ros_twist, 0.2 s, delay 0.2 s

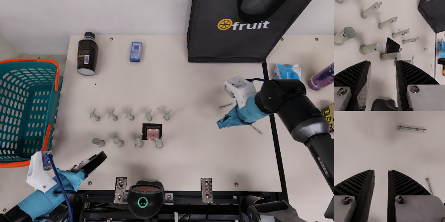R 260 -219 83, 3 12 -99, 43 -90 -9, 17. L 140 175 124, 64 -48 -60, 15 -68 71, 32. Camera 107 -24 691, 29 1 -96, 1 -100 -1

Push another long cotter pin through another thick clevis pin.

right_twist: {linear: {x: -0.007, y: -0.112, z: -0.013}, angular: {x: -0.08, y: -0.03, z: 0.36}}
right_gripper: {position: 0.018}
left_twist: {linear: {x: 0.000, y: 0.000, z: 0.000}, angular: {x: 0.00, y: 0.00, z: 0.00}}
left_gripper: {position: 0.033}
